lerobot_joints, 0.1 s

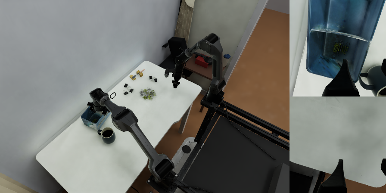R joints -9 111 -47 6 32 -35, 282 -332 123, -1 4 -100, 34 -94 -4, 69. L joints -10 150 -133 1 65 57, 543 198 132, 17 -4 -99, -92 -37 -14, 59. Camera -98 575 1120, 38 -51 -77, -80 -60 0
{"right_j1.pos": -9.2, "right_j2.pos": 111.3, "right_j3.pos": -47.1, "right_j4.pos": 5.7, "right_j5.pos": 31.5, "right_j6.pos": -34.8, "right_grip.pos": 69, "left_j1.pos": -9.9, "left_j2.pos": 149.9, "left_j3.pos": -132.9, "left_j4.pos": 1.2, "left_j5.pos": 65.4, "left_j6.pos": 56.8, "left_grip.pos": 59}

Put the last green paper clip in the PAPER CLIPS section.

{"right_j1.pos": -9.2, "right_j2.pos": 111.3, "right_j3.pos": -47.1, "right_j4.pos": 5.7, "right_j5.pos": 31.5, "right_j6.pos": -34.8, "right_grip.pos": 70, "left_j1.pos": -15.4, "left_j2.pos": 140.4, "left_j3.pos": -117.5, "left_j4.pos": 1.2, "left_j5.pos": 65.4, "left_j6.pos": 40.4, "left_grip.pos": 70}
